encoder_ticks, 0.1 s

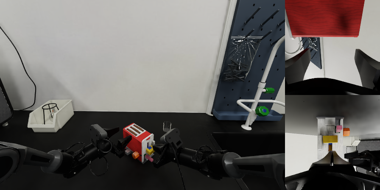R joints 17 111 -54 -50 -37 33, 437 -73 105, 66 67 -35, -71 70 0, 0. L joints -15 121 -59 33 -60 -19, 482 71 141, 71 -70 7, 71 71 -1, 80. Camera -1 -16 531, 92 0 -39, 0 -100 0
2242,3309,1430,1480,1623,2425,0,1882,3430,1374,2426,1362,1827,80

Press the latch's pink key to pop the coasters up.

2272,3344,1462,1566,1598,2342,0,1882,3430,1374,2426,1362,1827,80
